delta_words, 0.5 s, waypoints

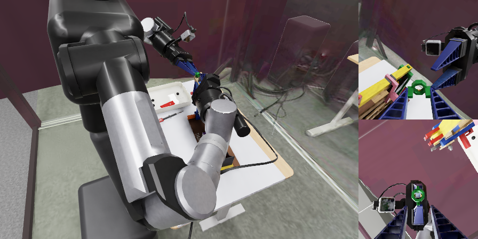R 73 455 641, -5 20 98, -48 85 -20, 34. L 62 460 688, 66 20 -73, -58 -48 -66, 31. Camera 821, 0 72 69, 100 0 0

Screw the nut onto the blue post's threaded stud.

R left 2 down 8 away 39 tipaway 0 close 1 L up 1 near 1 tipaway 0 close 31
